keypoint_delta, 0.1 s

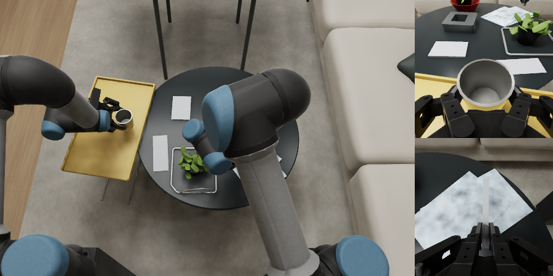R 137 1200 538, 57 82 1, 1 0 -100, 9. L -306 1198 709, 82 57 0, 0 -1 -100, 61. Camera 1284, 2 88 47, 100 -2 0

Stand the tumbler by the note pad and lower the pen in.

R500496501498501492498502510 L503497501500501540500501460
